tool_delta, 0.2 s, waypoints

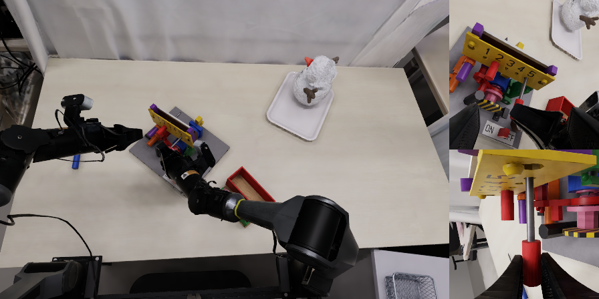R -83 720 304, -49 53 69, 43 84 -34, 13. L -166 602 304, 62 61 48, 78 -56 -29, 70. Camera 859, 10 91 41, 99 -11 0

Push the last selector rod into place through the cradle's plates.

R504499501500500500487 L500500500500500500501
